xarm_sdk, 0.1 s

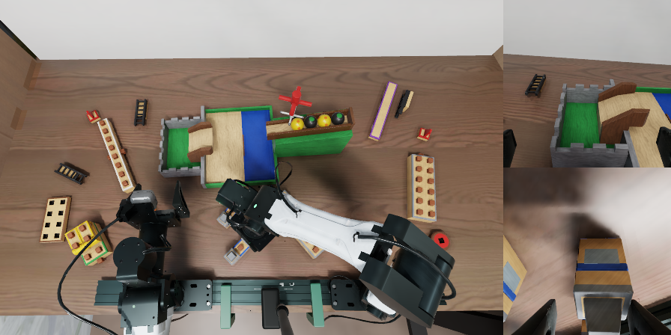R 143 60 57, -17 21 -96, -72 -69 -3, 44. L 240 263 183, 99 5 -14, 6 -100 6, 91. Camera 60 37 806, 34 2 -94, 0 -100 -2
right.set_servo_cartesian([142.5, 59.6, 57.3, -178.5, 15.4, -46.0])
right.set_gripper_position(408)
left.set_servo_cartesian([240.3, 263.3, 183.3, 158.3, -81.3, 24.9])
left.set_gripper_position(850)

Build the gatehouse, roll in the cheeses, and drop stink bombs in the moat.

right.set_servo_cartesian([136.6, 54.7, 40.9, -180.0, 14.7, -46.8])
right.set_gripper_position(407)
left.set_servo_cartesian([240.3, 263.3, 183.4, 158.3, -81.3, 24.9])
